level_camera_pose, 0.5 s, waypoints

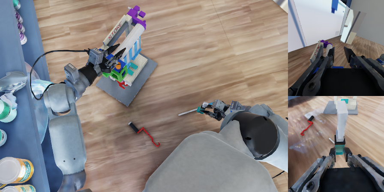R 289 1342 317, -64 72 27, 39 0 92, 22. L -87 958 462, 65 22 73, 76 -21 -62, 30. Camera 1433, 0 96 27, 100 0 0
R572835329436572527539500592022 L478739365565522573576479438030

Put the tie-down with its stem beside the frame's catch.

R554834340436571530542500591000
